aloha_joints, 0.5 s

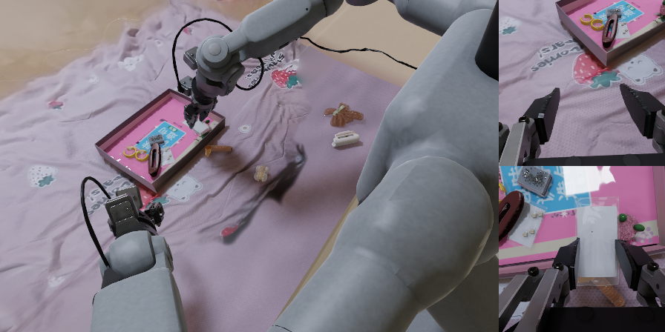R joints 21 69 -74 80 147 -13 64, 599 -36 79, 34 -4 -94, -10 -99 1, 38. L joints -45 -5 110 -114 -77 8 -1, 479 281 139, 64 -37 -67, -50 -86 0, 60. Camera 18 476 858, 37 -49 -79, -79 -61 0
[-0.790, -0.091, 1.927, -1.994, -1.343, 0.147, -0.020, 0.59, 0.363, 1.206, -1.287, 1.397, 2.558, -0.228, 1.116, 0.38]

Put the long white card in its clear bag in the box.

[-0.790, -0.091, 1.927, -1.994, -1.343, 0.147, -0.020, 0.60, 0.254, 1.343, -1.301, 1.077, 2.412, -0.399, 0.901, 0.31]
